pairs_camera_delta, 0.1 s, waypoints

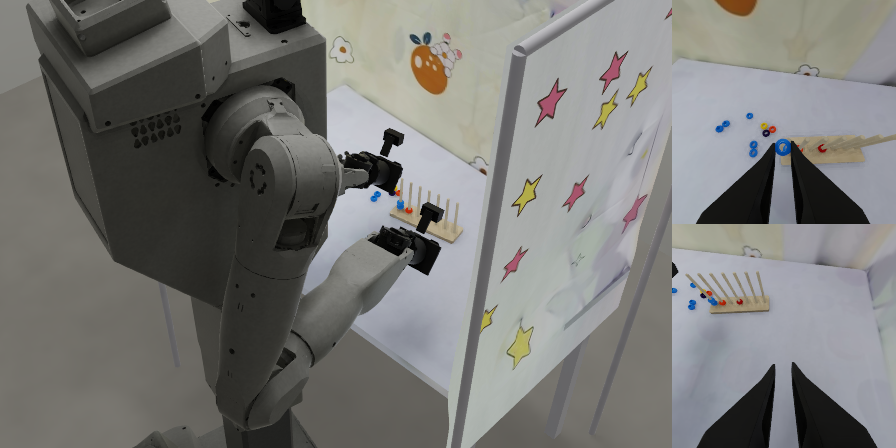R 203 63 1986, 45 8 89, 79 43 -44, 19. L 143 -121 2200, 48 -2 87, 80 41 -43, 17. Base. Camera 1563, 0 -72 -69

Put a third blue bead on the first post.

R: position x=+0 y=+0 z=+0 rotation rx=-0.3 ry=-0.4 rz=-0.8 grip=+2 | L: position x=+2 y=+0 z=+6 rotation rx=-0.3 ry=-0.2 rz=+0.8 grip=-2 | base forward=-1 left=+0 turn_left=+0.1
